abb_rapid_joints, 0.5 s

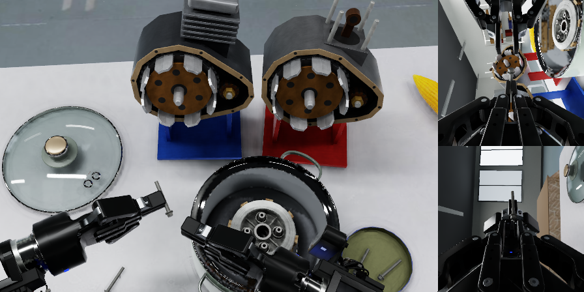R joints 42 -14 0 93 -34 -16 30, 317 111 230, 44 89 8, 3 8 -100, 20. L joints -31 56 -19 -88 -135 24 44, 356 164 232, 48 -87 -7, 5 11 -99, 4. Camera 96 67 902, 46 1 -89, 3 -100 0
T_ROB_R: MoveAbsJ [41.7,-14.4,0.4,93.1,-33.5,-16.3,30.2], vmax, fine, tool0;
T_ROB_R: g_MoveTo 20.1;
T_ROB_L: MoveAbsJ [-31.0,56.2,-18.7,-87.8,-134.9,24.4,43.9], vmax, fine, tool0;
T_ROB_L: g_MoveTo 4.5;

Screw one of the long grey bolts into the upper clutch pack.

T_ROB_R: MoveAbsJ [39.8,-14.5,2.7,93.2,-35.6,-15.2,28.7], vmax, fine, tool0;
T_ROB_R: g_MoveTo 20.7;
T_ROB_L: MoveAbsJ [-26.9,55.6,-24.3,-88.9,-134.7,25.6,42.4], vmax, fine, tool0;
T_ROB_L: g_MoveTo 0.0;
